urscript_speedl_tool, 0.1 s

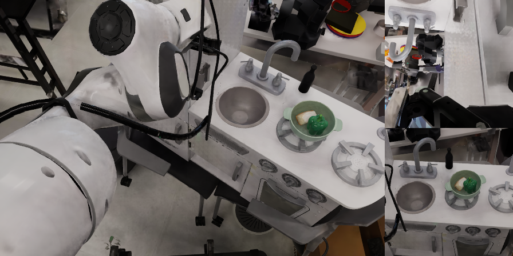R 3 511 541, 30 68 67, -91 0 41, 88. Camera 1064, 0 86 51, 100 0 0

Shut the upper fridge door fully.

speedl(in_tool([0.087, -0.058, -0.094, -0.01, 0.00, -0.09]), a=5)
rq_move(0)
